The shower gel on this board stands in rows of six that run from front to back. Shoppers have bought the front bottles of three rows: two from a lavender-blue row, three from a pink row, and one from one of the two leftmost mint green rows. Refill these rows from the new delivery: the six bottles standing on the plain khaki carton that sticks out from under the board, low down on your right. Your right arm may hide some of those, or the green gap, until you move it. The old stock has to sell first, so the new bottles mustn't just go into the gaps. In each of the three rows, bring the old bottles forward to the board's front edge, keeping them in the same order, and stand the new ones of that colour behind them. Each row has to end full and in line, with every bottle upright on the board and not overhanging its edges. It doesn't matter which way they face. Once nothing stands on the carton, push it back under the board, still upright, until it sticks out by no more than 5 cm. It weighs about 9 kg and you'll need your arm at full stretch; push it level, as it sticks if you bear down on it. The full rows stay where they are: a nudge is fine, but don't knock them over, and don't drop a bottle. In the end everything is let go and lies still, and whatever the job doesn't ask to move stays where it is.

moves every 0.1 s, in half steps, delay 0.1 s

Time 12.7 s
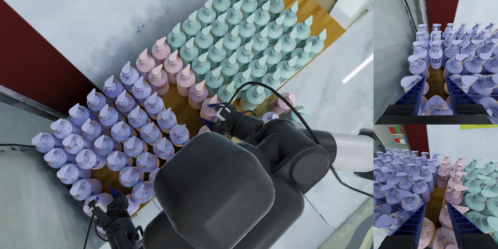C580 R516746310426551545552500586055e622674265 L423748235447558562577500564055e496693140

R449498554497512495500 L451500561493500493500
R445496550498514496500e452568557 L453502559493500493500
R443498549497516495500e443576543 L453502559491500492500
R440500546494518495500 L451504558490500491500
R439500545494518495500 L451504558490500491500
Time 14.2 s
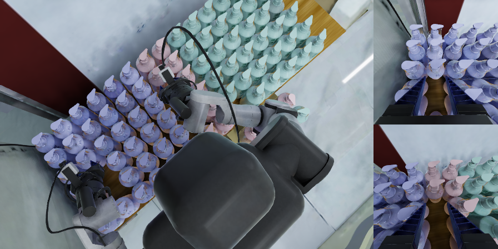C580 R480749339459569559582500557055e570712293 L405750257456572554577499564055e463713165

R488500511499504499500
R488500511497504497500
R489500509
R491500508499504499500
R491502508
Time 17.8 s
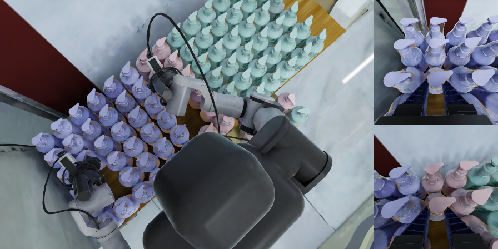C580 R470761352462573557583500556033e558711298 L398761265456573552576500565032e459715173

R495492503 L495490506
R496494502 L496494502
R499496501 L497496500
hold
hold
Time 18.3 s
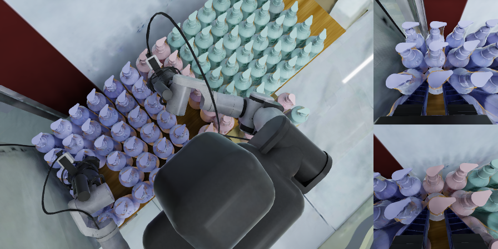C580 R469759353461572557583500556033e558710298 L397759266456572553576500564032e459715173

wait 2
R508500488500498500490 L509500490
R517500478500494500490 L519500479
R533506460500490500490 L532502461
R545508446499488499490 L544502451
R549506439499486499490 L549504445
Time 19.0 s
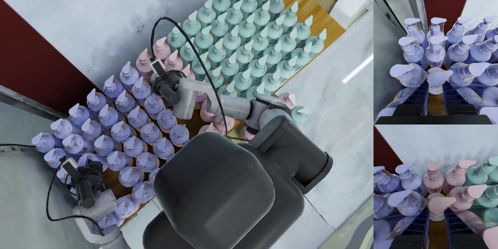C580 R474759347458571556580500560033e565711296 L402759260455572553576500565032e464714168

R546504439499486499490 L549502445
R546504439499486499490 L548502446
R545504441500486500490 L549504445
R546504442500486500490 L551504446
R549504439499486499490 L549504445
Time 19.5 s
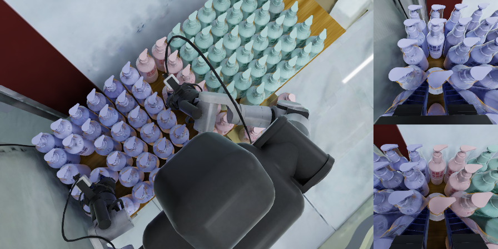C580 R486759333452572550572500570033e582709291 L413760246455572553576500565032e477709154

R549504439499486499490e564480464 L547502448
R546504439497486500490e564476461 L545502449
R547504441497486500490 L532502467
R549504442499486499490 L517504483
R529506461499492499490 L505500497
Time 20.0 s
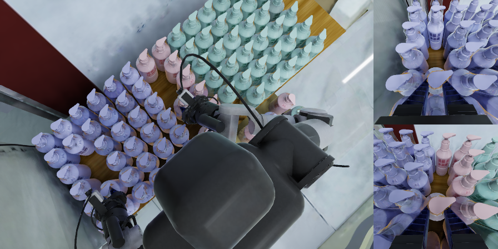C580 R498760319445572543562500578033e598703283 L423760235455572553576500565032e488700144

R525504466499494499490 L504506498
R526500464500492500490 L504510501
R532506458497492500490 L504512498
R520504475 L504510498
R516502479499496499490 L503506500
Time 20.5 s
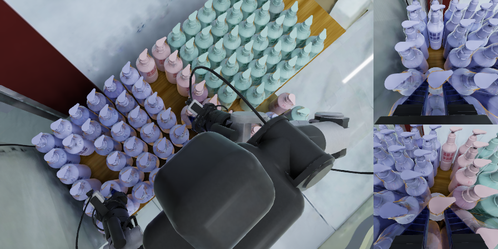C580 R504760311443572540557500582033e607696279 L423761234455572553576500565032e488700143

R514502478 L503506500
R516504476497496500490 L503504500
R513504482 L503504500
R512504487499498499490 L503504500
R509502487
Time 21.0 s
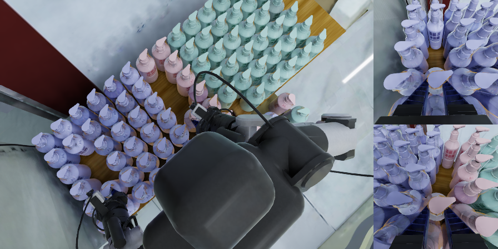C580 R507760307442572538554500584033e610693278 L423761234455572553576500565032e488700143

R506502487
R504502490497498500490
R502506494
R503510497
R504514498
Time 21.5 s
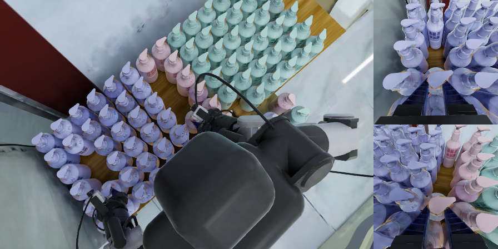C580 R508760306441572537553500585033e611692277 L423762234455572553576500565032e488700143

R503510497e499504486
R501506496e499504486
R503504497
R504504496
R504504496
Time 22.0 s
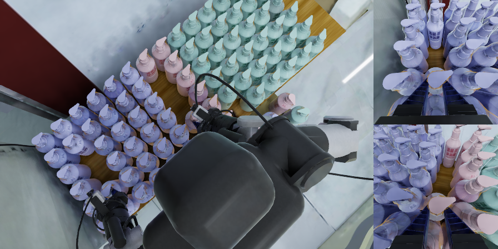C580 R508761306441572537553500585033e611692276 L423762234455572553576500565032e488700143

R501504496
R500502497
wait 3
R501502499500500500518 L500500500499500499518
R501502499500500500518 L500500500499500499518
R501502499500500500515 L500500500500500500515
R506504500 L501504496
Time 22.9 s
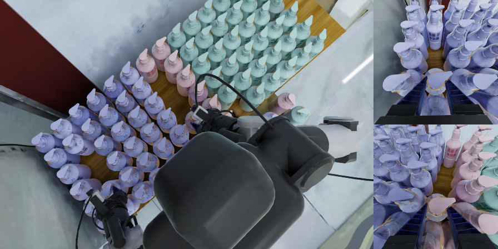C580 R508761305440571537553500585049e611692276 L423761235455572554577499564048e488700144

R506504500 L502506494
R504504498 L501504496
hold
R511488494505500507500 L508486488503500505500
R522474487509498514500 L516472479511500512500
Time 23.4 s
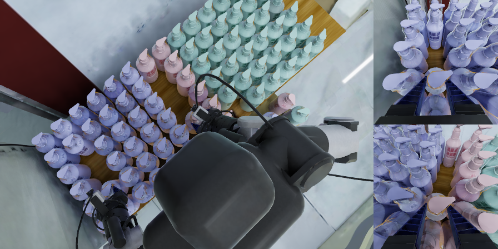C580 R508761305440571537553500585050e612690274 L423761234455571553576500564049e490699143

R536458478513496522500 L527452473517500520500
R540444476517494529500 L529438467521500527500
R529450483514490526500 L517444483517502529500
R514460496513488525500 L501454499510502528500
R487472523509494516506 L480474525504502517507
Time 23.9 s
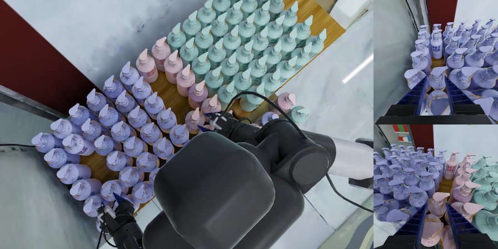C580 R514748301423549540546501589050e621676257 L427747229442551563576508564049e506686139

R475488540504500504506 L464492543498502506507
R453488549503500503500 L454494558496502504500
R449494551500502500500 L451496558497502503500
R448496553500502497500 L452498557496502499500
R446494551500502497500 L452500557494500498500
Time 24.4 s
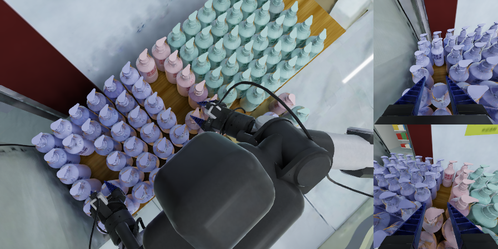C580 R506746312422546542547500588055e618682267 L418746240440550563577513563055e498698145

R445494553500504497500 L453498559496500496500
R448498553498504496500 L453500559495502493500e400544540
R448498553498506496500 L451500558495502490500e390536539
R448498555500508494500e445542553 L453500559494502489500
R448500553498510493500 L451500558495500488500
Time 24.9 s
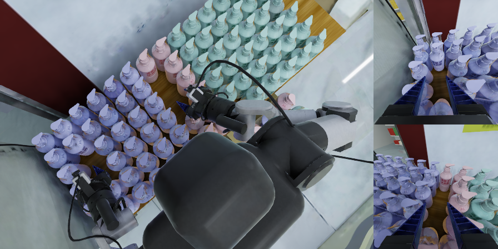C580 R495746324425550544551500586055e609691286 L407748253444557560578512562055e478710155

R448500553495510493500 L452502557495500485500
R447500554495512493500 L451504555495500482500
R448500555495514490500 L450504557496500483500
R448502553492514491500 L455502548496500486500
R448500555494514492500 L463502542495502488500
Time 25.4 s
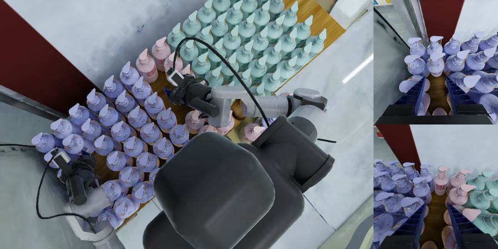C580 R481748339436559550562500579055e590701299 L395750269455569557579502561055e456714173

R450502557494514492500 L477500523497502495500
R452500551492514491500 L492498506
R469498534497510495500e443510510
R473498527497508497500e453508504
R478504528494510495500
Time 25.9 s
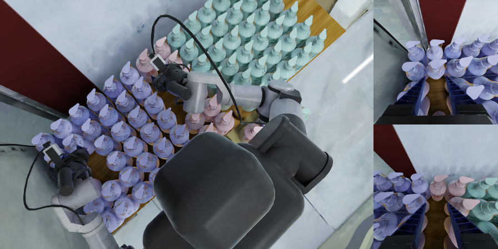C580 R471749350447566552570500571055e571704306 L391750272458572556580500560055e449713179

R473496530497508495500
R477500523497506497500
R485500514
R489500512499504499500
R488498511
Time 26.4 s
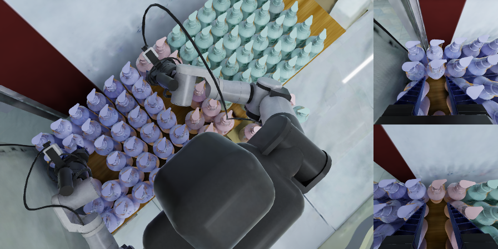C580 R466750356452570553574500567055e562704308 L391750272458572556580500560055e449713179

R488498511499502499500
R491500510497502497500
R491498510499504499500
R491498510
R491500508499502499500
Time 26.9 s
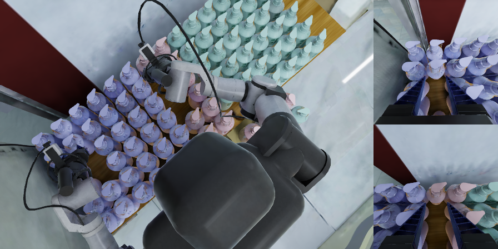C580 R464750358454571553576500565055e558703309 L391750273458572556580500560055e449713179

R493498505
R496496502
hold
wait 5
R491514510 L491516510
R481530521 L481530521
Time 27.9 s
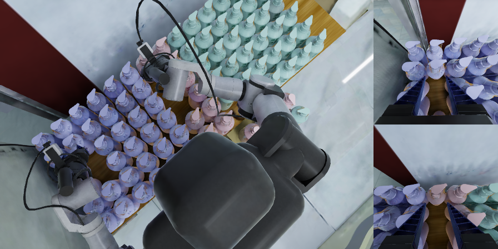C580 R463750360455572553576500565055e555703310 L390750273458572556580500560055e449713180

R478540528 L479540527
R479538527 L479538527
R486528519 L484530521
R488522516 L488524516
R490518515 L490520515
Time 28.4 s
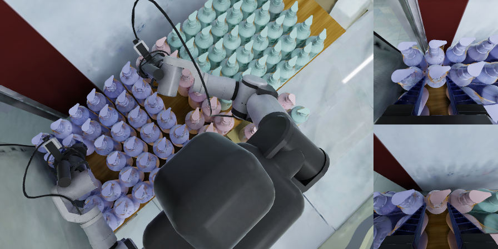C580 R458758365455572553576500564055e550702310 L386758279458572556580500560055e448712185

R489516512 L491518513
R491514508 L492514509
R493512507 L495512509
R496506504 L498508506
R497502500500500500460 L500504503499500499460
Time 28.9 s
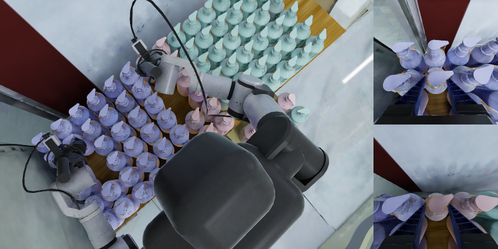C580 R456762368455572553577500564055e547702310 L384762281458572556580500560055e447712188

R499500499500500500460 L500502500499498499460
R500500500500500500460 L500500500500500500460
R500500500500500500468 L500502500500500500467
R500500500500500500468 L500502500500500500467
R500500500500500500468 L500500500500500500467
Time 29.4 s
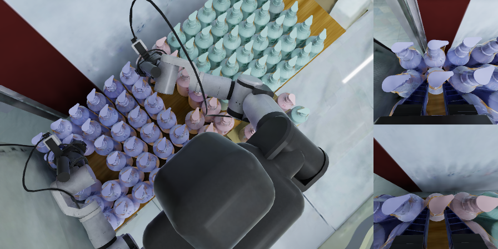C580 R456762368455572553577500564033e546702310 L384762281458572555580500560033e447712188

R500490500 L500492500
R500480500 L500482500
R499482501 L499482501
R493484505 L495484506
R492486506 L493484507
R492486506 L493484507
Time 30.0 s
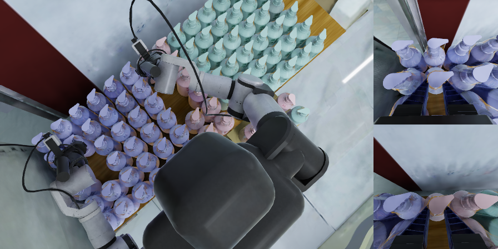C580 R457761367456573553577500564033e547701310 L384762280459573554580500560033e446712188

R492486506 L493484507
R493488505 L495484509
R496492504 L496488507
R497496503 L497492503
L499496501
hold
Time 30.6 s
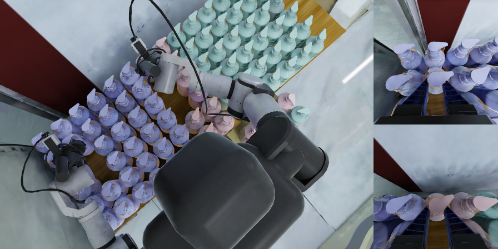C580 R456760368456572553577500564033e547701310 L384760281458572555580500560033e447712188

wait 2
R511500488 L509500490
R520500478500498500490 L519500479
R536504460500496500490 L533504460
R547506448499494499490 L542506447
R547508441499494499490 L546506442
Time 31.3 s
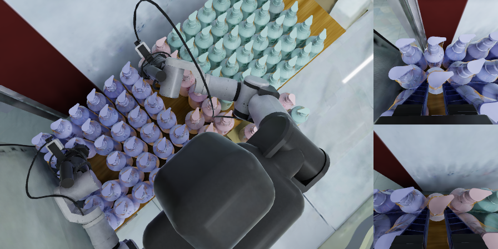C580 R461759363454572553575500566033e553703309 L389759276458572556580500560033e450713182

R546506439500494500490 L548504443
R547506441 L548502443499500499490
R550506440499496499490 L550504443
R549504439499494499490 L549504442
R549504439499494499490 L550504443
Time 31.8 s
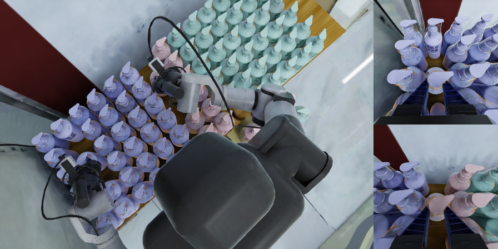C580 R472759349452572551572500569033e568706303 L400760262458572555580500560033e461713168

R549506439499494499490e556508461 L548504446
R549506439497494500490e554506457 L545504449
R550504440497496500490 L531504466
R548502443499496499490 L516502482
R528504463 L507500495
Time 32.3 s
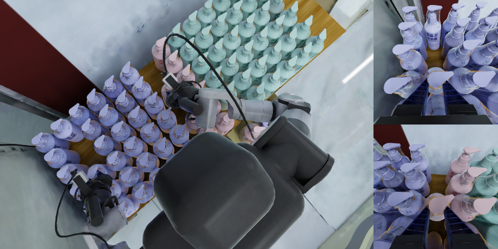C580 R484760335450572548569500573033e582707295 L410760251459572555580500560033e471711157

R526506464497496500490 L504506498
R529502464 L504510498
R532506458 L503514497
R518502473 L503512497
R516502479499498499490 L503508497
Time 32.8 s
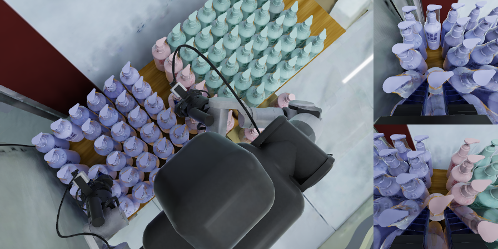C580 R491760327449572546567500574033e590706290 L410761250458572555580500560033e471710156

R516502479 L504504498
R517504478500498500490 L504504498
R512502481 L503504497
R512504484 L503504497
R509502484497498500490 L503504497
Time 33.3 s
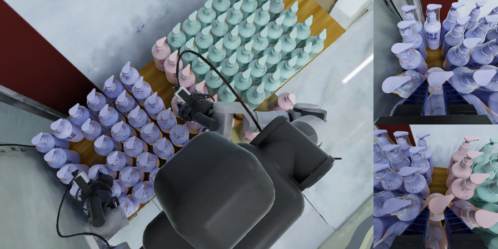C580 R494760323448572546566499575033e593704288 L410761250458572555580500560033e472710156

R508502488 L501504499
R504506493
R502512494
R504514496
R504510493
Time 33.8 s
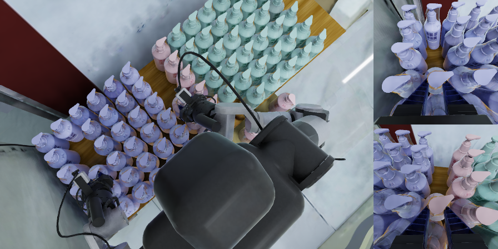C580 R495761322447572546565500576033e595704287 L410762250458572555580500560033e472710156

R502506494
R502504494
R502504494
R502504494
R501504496
R501504496
R503502497
R503502497
R501502499499500499518 L501502499499500499518
R501502499499500499518 L501500499499500499518
R501502499500500500515 L501500499499500499515
hold
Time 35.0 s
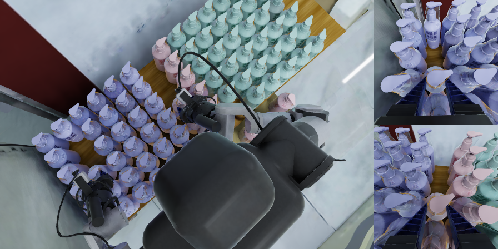C580 R495761321447572545565501576048e595704286 L411762250459573555580500560048e472710156

R503504500
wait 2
R514484491506500505500 L509482487500500503500
R524466482511498512500 L520464475500500506500
R529446470515492519500 L521448468498498514500
R528432471520488526500 L519436469494500522500
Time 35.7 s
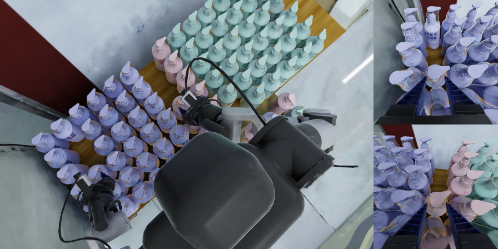C580 R498756319442565549564500577049e601700282 L413757247456571554580503560049e474709154

R529444486514488520500 L512444492490502523500
R533462502511488512500 L495456512489502525500
R544478523506494505507 L477474538490502518506
R563496529500498497507 L462492552491502510506
R566500534497500495500 L454500558493502507500
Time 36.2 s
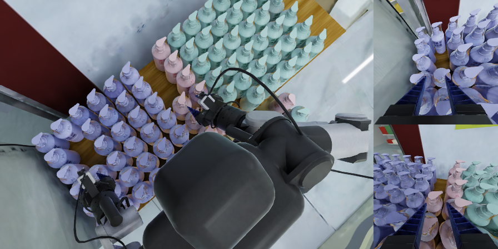C580 R507746319430552549557501582054e617684276 L411746248443567548578524558053e477711158

R566502534497500495500 L454504555496502504500e435516555
R566500534500500494500 L454504555e432510552
R569504534498500493500 L452506554497502500500
R568504531497500492500 L452506554498502496500
R570504530497502492500 L451506552501500493500
